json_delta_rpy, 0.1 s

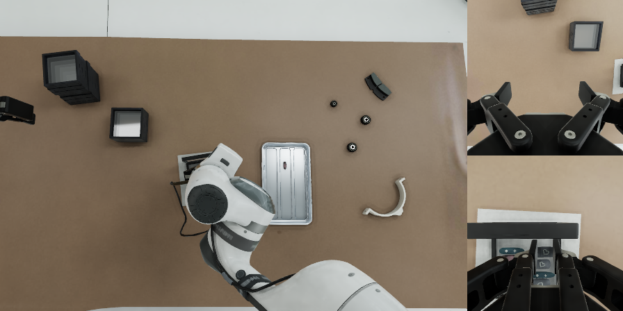R 525 51 39, 31 5 -95, 17 -99 1, 20. L 581 421 315, 3 -1 -100, 0 -100 1, 88. Camera 427 7 886, 15 -3 -99, 0 -100 3

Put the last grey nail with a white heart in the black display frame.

{"right": {"position": {"x": 0.0, "y": -0.1, "z": -0.5}, "grip": 0.00}}
